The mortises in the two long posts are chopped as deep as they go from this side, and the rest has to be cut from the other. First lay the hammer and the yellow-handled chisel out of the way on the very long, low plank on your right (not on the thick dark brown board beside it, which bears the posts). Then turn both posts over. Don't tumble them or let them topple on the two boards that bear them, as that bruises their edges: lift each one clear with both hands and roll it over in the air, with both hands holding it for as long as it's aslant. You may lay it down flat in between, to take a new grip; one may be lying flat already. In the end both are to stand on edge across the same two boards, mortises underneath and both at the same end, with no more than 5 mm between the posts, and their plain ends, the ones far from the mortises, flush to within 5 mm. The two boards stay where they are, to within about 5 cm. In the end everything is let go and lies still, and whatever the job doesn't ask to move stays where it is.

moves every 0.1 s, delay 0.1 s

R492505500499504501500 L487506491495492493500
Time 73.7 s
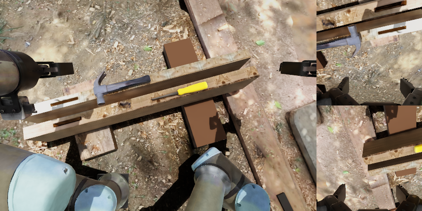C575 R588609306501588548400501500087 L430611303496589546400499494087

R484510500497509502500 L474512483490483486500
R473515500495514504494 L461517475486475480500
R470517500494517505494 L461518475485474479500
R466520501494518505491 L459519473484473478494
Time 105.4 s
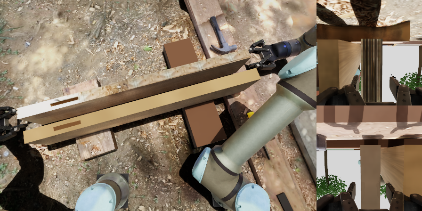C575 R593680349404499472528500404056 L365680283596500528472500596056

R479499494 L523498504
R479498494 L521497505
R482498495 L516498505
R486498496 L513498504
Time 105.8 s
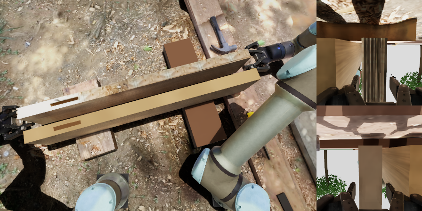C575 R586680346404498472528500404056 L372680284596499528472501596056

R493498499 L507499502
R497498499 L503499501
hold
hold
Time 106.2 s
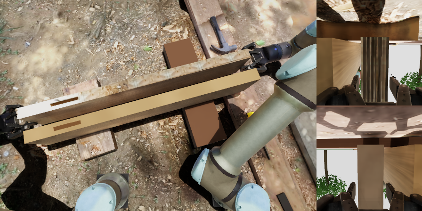C575 R584680345404498472528500404056 L375680285596499528472500596056

hold
hold
hold
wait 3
R500500500501500499460 L500499500500500500460
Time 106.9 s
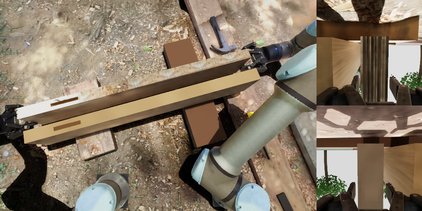C575 R584680345404499472528500404056 L375680285596499528472500596056

R500500500501500499460 L500500500500500500460
R500500500500500499460 L500500500500500500460
R500500500499500500460 L500500500500500500460
R500500500499500500460 L500500500500500500460
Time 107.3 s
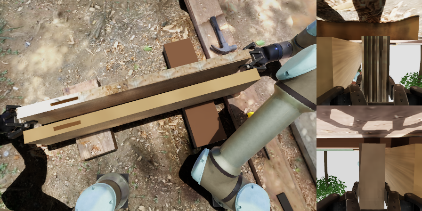C575 R584680346404500472528500404044 L375680285596499527473500596044

R500500500500500500460 L500500500500500500460
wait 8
R500496500 L500497500
R500493500 L500493500
R500490500 L500490500
R500488499 L500489499
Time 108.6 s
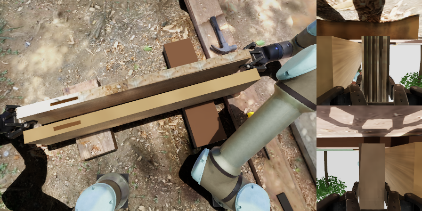C575 R584679346404500472528500404044 L375679285596499527473500596044

R500489499 L501490499
R500490500 L501491499
R499492501496500499490 L500493499497499499490
R499493501493500499490 L500495500493499498490
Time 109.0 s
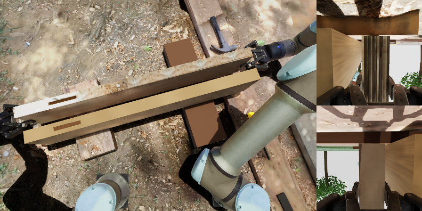C575 R584676345404500472528500404044 L375676285596499528472500596044

R499496503486500496490 L500497501486500496490
R499497504482500495490 L500498502481500495490
R498500506475499493490 L499499503475500492490
R498500507471500492490 L499500504471500491490
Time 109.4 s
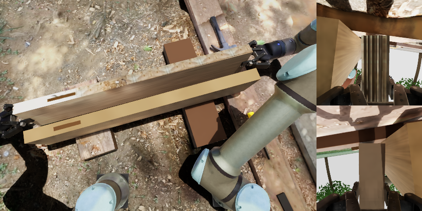C575 R584674346404500471528481406044 L375675285596500528472518594044

R497501508465500491490 L498500507465500490490
R497501509462500490490 L498501508462500489490
R496502511458500489490 L497502508458500488490
R497501511456500487490 L497502509455500487490
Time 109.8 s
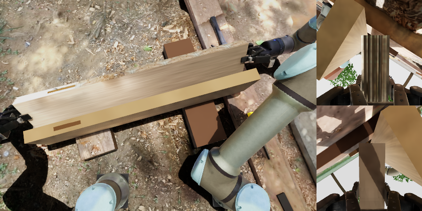C575 R583675349404499471523440423044 L374675288596500529477559577044

R497501509452500487490 L498502507452500486490
R498502508451500486490 L499502506451500486490
R499503505450500486490 L499503503450500485490
R499502502449500486490 L500503502449500485490
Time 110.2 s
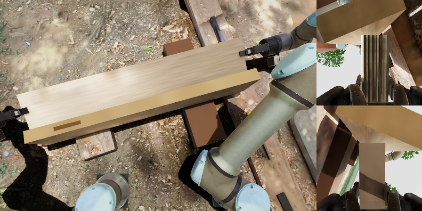C575 R582675352404499471509405471044 L373676290596500529491595529044

R500503500449500486490 L500503499449500485490
R500503499449500486490 L501503497448500485490
R501503495450500486490 L502502494450500486490
R502503492451500486490 L503502491451500486490
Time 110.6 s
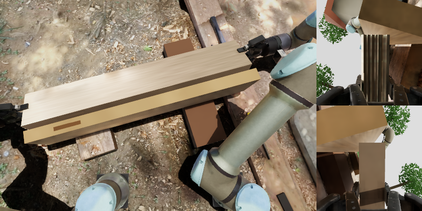C575 R582677353404500472490406534044 L373677290596500529510594466044

R503502488453500487490 L504501487453500487490
R503501487455500487490 L504501485455500487490
R503501485459500488490 L504501484459500488490
R504501486462500489490 L504501485462500489490
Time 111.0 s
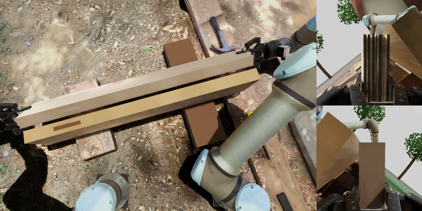C575 R583678348404500472477444580044 L374678286596501529524556421044

R503501486467500491490 L504501486467500490490
R503501488470500492490 L504501487470500491490
R503501490477500493490 L503502489476500493490
R502501492481500494490 L503502491480500495490
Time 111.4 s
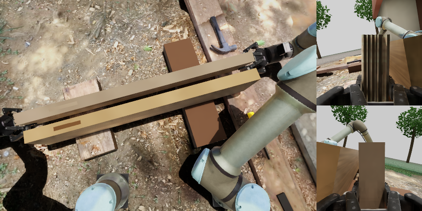C575 R584679344404500472472484595044 L376679281596500529529517406044

R502502493488500496490 L502502492488500497490
R501502494493500498490 L502502493493500497490
R501502496 L502502495
R501502496 L502503496
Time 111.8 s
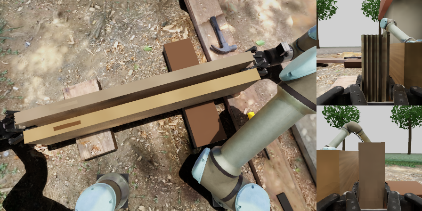C575 R585680341404500472472499596044 L376679279596501529529502404044

R501502497 L502504496
R500503498 L501505497
L501503498
L501502498
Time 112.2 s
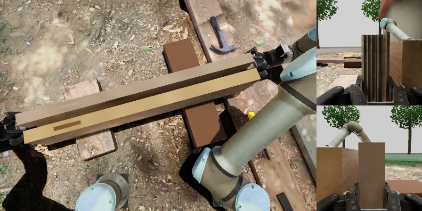C575 R585682341404500472472499596044 L377681278596501529529501404044

L501501498
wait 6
R500501500 L501502499
R500502500 L501503499
R500503500 L500503498
R500503500 L500502499
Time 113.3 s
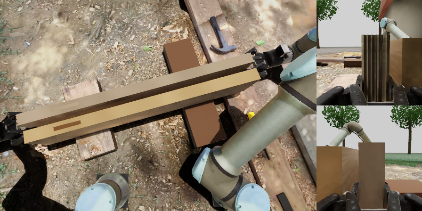C575 R585682341404500472472499596044 L377681278596500530530501404044

R500503500 L500502499
R500503500 L500502499
R500503500 L500502499
R500503500 L500503499
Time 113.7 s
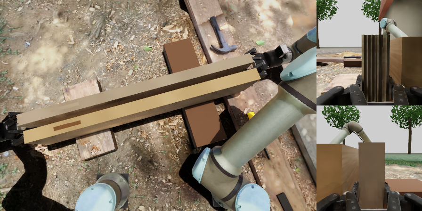C575 R585683340404500472472499596044 L377682278596500529529501404044

R500503500 L500503499
R500502500 L500502499
R500502500
R500500500 L500500500
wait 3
R500500500500500500514 L500500500500500500514
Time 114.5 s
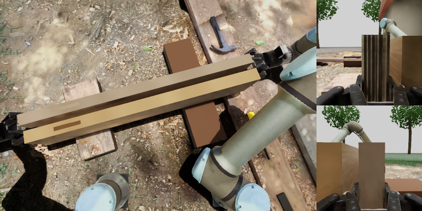C575 R585683340404500472472499596044 L377682278596500529529501404044

R501500500500500500508 L499500500500500500508
R501500500500500500508 L499500500500500500508
hold
R511501504 L489501496
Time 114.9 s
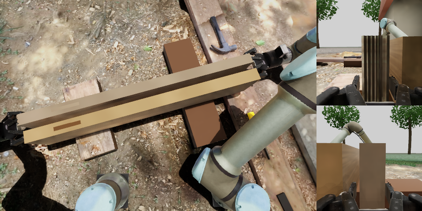C575 R585683340404500472472500596053 L376682278596500529529501404053

R522501507 L478501493
R527501509 L472501493501500501500
R524502508 L475502495502500501500
R515506510501500497487 L481506502508501505486
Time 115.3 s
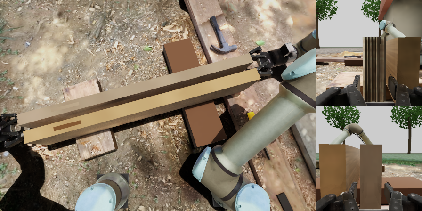C575 R592683343404501472472499596052 L369682276596501529529501404052

R509510513501500495487 L486509507512502508486
R500515518502500492468 L490513516520503513468
R496517523502500491480 L492516521523503516480
R493518521502500491467 L494516522523503516469
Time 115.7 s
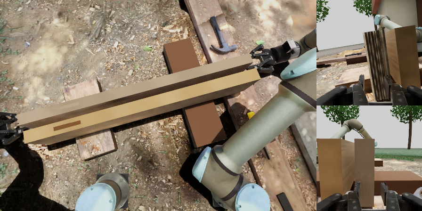C575 R595687348404508472472499596030 L364686279596507528526521406029

R494516518501500493484 L496514520520502514485
R490511510501500495481 L502508515515502510481
R486508505501500496494 L509506512512501507493
R480504497501500498495 L518502508506500504494
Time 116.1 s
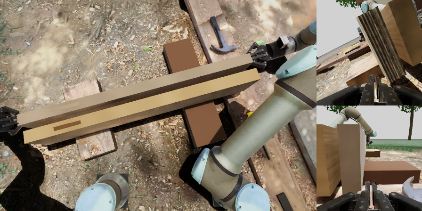C575 R592692354405516472472500596003 L364691286595516528518546413003

R478501493 L522500506503500502500
R480499490 L522498502
R484499490 L518498500
R491499494 L510498499
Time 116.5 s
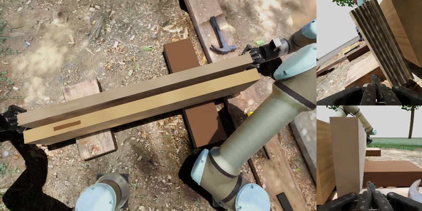C575 R585693351406517472472500596000 L371692287595517528516549414000

R496499497 L504498500
hold
hold
hold
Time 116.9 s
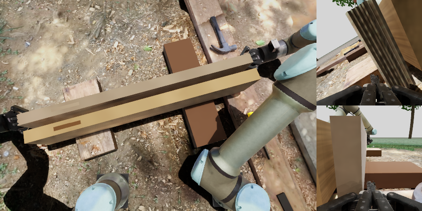C575 R584693350406517472472500596000 L373692287594517528516549415000

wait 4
R500500498 L501500498
R501500496 L502500495
R502500494 L502500493
R503500493 L501500492
R503500492 L501501492
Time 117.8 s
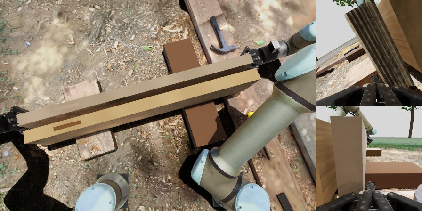C575 R584692348406518472472500596000 L373691286594517528516550415000

R502500492 L502501492
R502500495 L502501494
R502500495 L502500494
R502501495 L501500494
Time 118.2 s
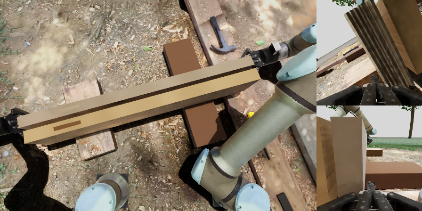C575 R584692346406518472472500596000 L374691284594517528516550415000

R502501494 L501500494
R502501495 L501501494
R502500495 L501501495
R502500495 L501501494
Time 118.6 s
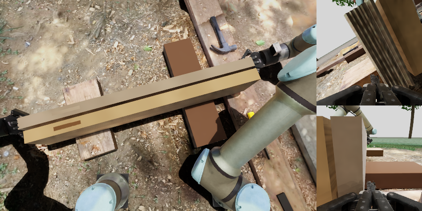C575 R585693345406518472472500596000 L374691283594517528516550415000

R502500496 L501500495
R501500496 L501500495
R502500496 L501500495
R502500495 L501500495
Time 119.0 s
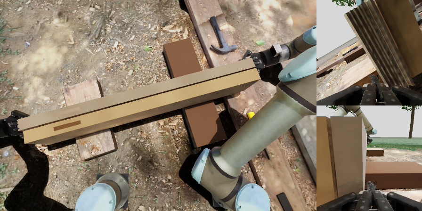C575 R585692344406518472472500596000 L375691282594517528516550415000

R502500496 L501501495
R501500496 L501501495
R501501496 L501501495
R501501496 L501500495
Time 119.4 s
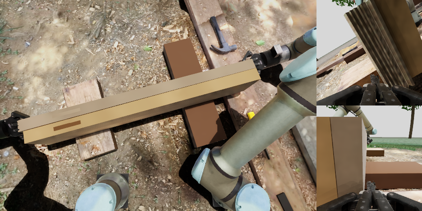C575 R585692343406518472472500596000 L375691281594517528516550415000

R502501496 L500500496
R502500496 L500500495
R502500496 L501500495
R502500496 L501501495
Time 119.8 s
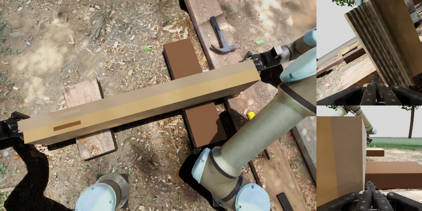C575 R585692343406518473472500596000 L375691280594518528516550415000

R502501495 L501501497
R501501497 L500501497
R501501498 L500501497
R500500500 L500500500
hold
R499500501 L500500501
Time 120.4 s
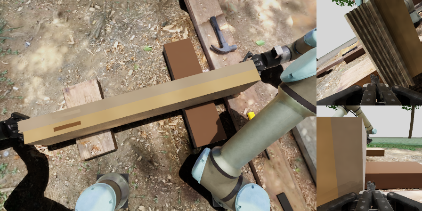C575 R586692342406518473472499596000 L375691280594518528516550415000

hold
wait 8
R501500503 L498500502
R502499506 L496499505
R511497508 L487497502
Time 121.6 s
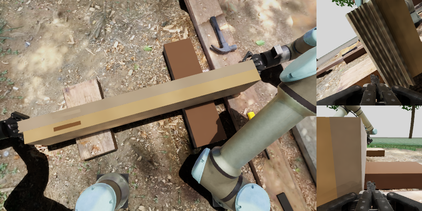C575 R586692343406518472472500596000 L375691281594517528516550415000

R519495508 L480495497
R532490506501501499514 L470490488497499501514
R539486504501501497506 L466485483494498501506
R535477493502500494525 L475476476484495502525
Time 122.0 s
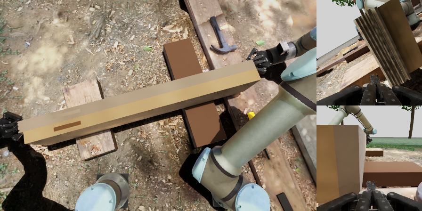C575 R593690346406519473472499596007 L367689279594518528516548414006

R526471484502500491512 L487471472478494502513
R518467476502500490537 L498467469473492503538
R517467476503500489524 L498467470473493504524
R515470478502499491534 L500470472475493503534
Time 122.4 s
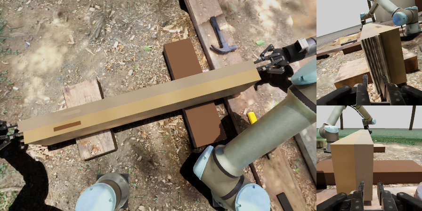C575 R602681342408527473472500596026 L362680270592526529521527406026

R514472480503500491521 L500473475477494503522
R509483488501500495515 L500484485487496502515
R504492494501500497500 L500492493494499501500
hold
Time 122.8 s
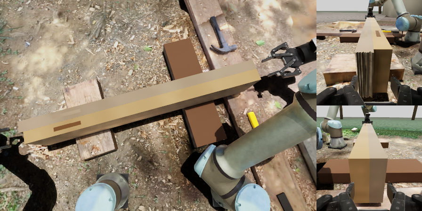C575 R607672335411538474472500596060 L362670262589538526528500404059

hold
hold
hold
hold
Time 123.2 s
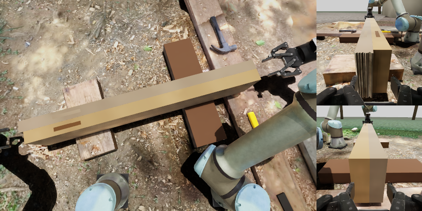C575 R607672335411538474472500596060 L362670261589537526528500404059

hold
hold
hold
hold
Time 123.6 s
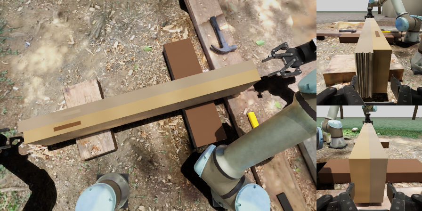C575 R607672335411538474472500596060 L362670261589537526528500404059

hold
hold
hold
hold
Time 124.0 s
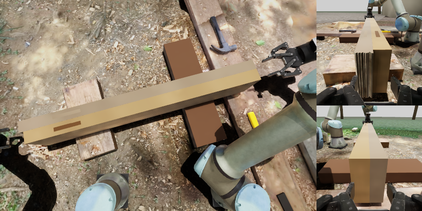C575 R607672335411538474472500596060 L362670261589537526528500404059

hold
hold
hold
hold
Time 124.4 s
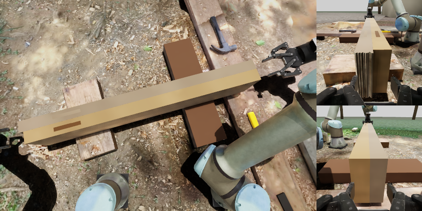C575 R607672335411538474472500596060 L362670261589537526528500404059

done
